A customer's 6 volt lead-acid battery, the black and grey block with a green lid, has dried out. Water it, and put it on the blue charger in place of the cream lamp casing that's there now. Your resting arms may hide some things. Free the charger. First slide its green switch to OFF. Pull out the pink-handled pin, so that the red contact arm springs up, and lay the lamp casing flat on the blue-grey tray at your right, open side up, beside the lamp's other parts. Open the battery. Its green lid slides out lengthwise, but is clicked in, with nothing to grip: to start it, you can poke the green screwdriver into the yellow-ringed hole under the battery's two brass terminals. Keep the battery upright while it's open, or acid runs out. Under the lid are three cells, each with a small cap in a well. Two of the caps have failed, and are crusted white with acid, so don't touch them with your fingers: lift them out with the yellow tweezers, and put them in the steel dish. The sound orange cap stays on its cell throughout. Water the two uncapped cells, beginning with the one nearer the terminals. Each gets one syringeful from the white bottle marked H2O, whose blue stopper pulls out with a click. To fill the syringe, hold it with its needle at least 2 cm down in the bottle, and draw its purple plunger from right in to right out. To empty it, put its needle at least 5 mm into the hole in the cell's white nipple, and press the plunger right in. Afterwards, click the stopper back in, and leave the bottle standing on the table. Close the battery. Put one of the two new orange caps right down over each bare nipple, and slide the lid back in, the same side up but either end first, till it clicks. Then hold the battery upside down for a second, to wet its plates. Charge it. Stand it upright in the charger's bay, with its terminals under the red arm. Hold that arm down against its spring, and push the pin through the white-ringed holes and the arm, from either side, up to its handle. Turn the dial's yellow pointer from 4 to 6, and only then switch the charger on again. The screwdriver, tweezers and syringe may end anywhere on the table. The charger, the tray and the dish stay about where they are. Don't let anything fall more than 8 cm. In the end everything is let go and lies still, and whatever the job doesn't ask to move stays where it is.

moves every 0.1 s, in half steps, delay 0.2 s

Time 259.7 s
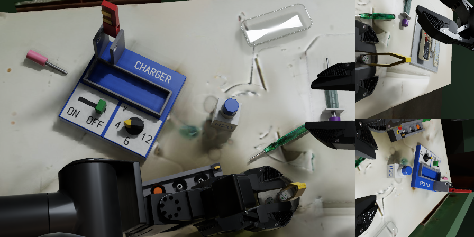C571 R567688317420558518522500598061e628593245 L562702283588544520522499403023e426644256

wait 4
L500486500
L500472500
L500462502502502502500
L498462502505504503500
L491460504510512508500
L480458502515518513500
L462458504522524518500
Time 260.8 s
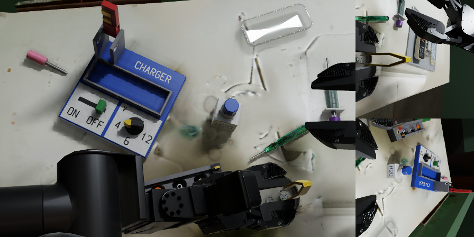C571 R567688317420558518522500598061e628593245 L561696282587546518520502402023e424641259

L449464500522528520500
L440472506525528522500
L438478506525526522500e464448526
R479516498 L438484504525526522500e465450519
R456532497 L435488503522526520500
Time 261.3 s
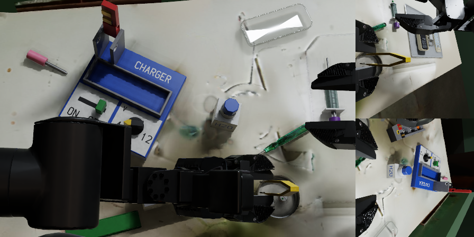C571 R567688317420558518522500598061e628593246 L550687283581558509496521402023e417628268

R441544490 L442492504520524518500
R440546488 L450498504518520517500
R440546488 L456498503517518515500
R443544491 L445500503518520517500
R446544495 L437502502520524520500
